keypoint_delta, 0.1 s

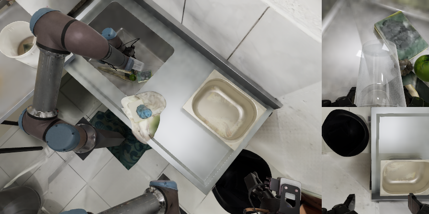R 313 593 -131, 29 89 35, -75 -1 66, 88. L -203 1249 532, 30 94 -18, -38 -6 -92, 74. Camera 1893, 0 98 17, 100 0 0

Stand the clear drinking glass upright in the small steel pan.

L497451502516503537485498462
